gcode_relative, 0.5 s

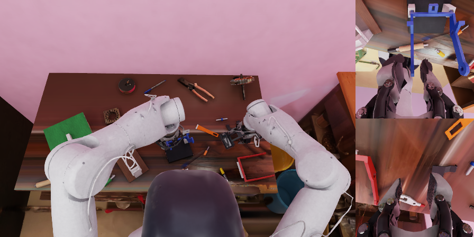R 497 -282 65, 1 14 -99, 92 38 6, 42. L 427 32 199, 0 -1 -100, 31 -95 1, 25. Camera 78 14 1111, 45 -2 -90, -1 -100 1

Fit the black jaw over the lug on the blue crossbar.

T1 G91 G1 X32.1 Y-9.5 Z-5.6 A-2.9 B-3.1 C-1.0 S42.0
T2 G91 G1 X-0.1 Y-0.3 Z0.2 A0.0 B0.0 C0.0 S23.8
